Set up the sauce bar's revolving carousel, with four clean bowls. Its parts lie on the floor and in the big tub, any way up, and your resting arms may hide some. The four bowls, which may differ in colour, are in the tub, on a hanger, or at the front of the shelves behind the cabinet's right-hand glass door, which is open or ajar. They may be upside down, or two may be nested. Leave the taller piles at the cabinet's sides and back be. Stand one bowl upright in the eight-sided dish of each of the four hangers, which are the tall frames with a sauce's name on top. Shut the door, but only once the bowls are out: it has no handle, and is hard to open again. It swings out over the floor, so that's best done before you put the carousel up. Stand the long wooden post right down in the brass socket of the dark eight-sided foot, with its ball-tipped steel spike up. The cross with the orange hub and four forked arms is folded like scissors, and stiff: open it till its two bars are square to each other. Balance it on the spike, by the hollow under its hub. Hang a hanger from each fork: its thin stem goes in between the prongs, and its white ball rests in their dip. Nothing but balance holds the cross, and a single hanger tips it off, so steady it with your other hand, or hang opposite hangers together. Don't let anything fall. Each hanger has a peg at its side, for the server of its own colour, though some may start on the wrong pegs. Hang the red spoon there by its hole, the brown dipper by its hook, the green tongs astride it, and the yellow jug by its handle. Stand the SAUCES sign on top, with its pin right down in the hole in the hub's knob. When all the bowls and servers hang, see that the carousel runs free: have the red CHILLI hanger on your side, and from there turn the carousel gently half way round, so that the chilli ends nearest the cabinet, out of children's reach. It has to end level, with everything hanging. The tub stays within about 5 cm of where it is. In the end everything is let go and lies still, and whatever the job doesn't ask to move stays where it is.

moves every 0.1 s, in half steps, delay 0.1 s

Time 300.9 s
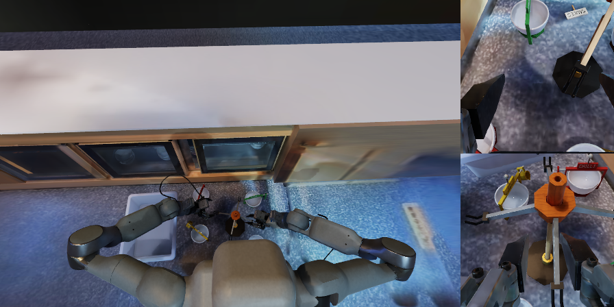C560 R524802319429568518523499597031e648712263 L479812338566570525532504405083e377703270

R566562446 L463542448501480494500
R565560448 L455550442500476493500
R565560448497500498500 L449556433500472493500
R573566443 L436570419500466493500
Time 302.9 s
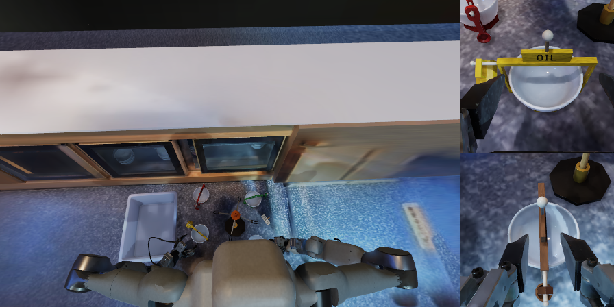C560 R553843296430570515521500598031e648715258 L448845303547558566581500442083e376718254

R466526503 L524524535
R478524501 L515518530503502499500
R483522502 L513518526e506520497
R485518503 L511514525e505518491
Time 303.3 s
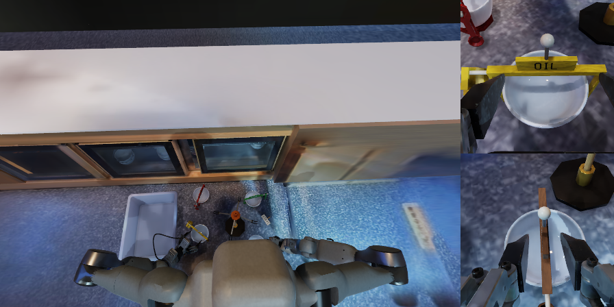C560 R546848296430570515521500598031e646721260 L453850309548557566581500441083e378724258

R491514504 L505510515
R494512503 L506510510
R495512501 L507510508
R492512502 L508508510
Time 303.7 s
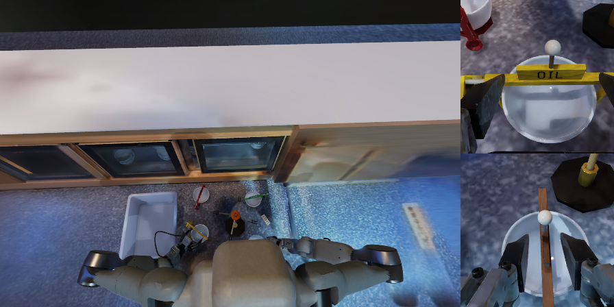C560 R544851297430570515521500598031e645725261 L454852312548557566581500441083e379727257

R492512502 L507508511
R492510502 L507508511e503510488
R496508500 L504506509e500508484
R498504499 L500502504
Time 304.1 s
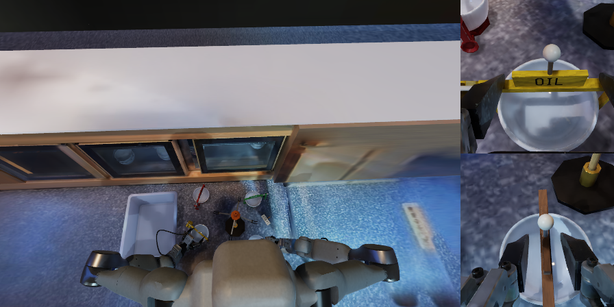C560 R542852297430570515521500598031e644727262 L456853314549557566581500441083e380729257

hold
hold
hold
hold
R502500501500500500469 L498500499500500500460
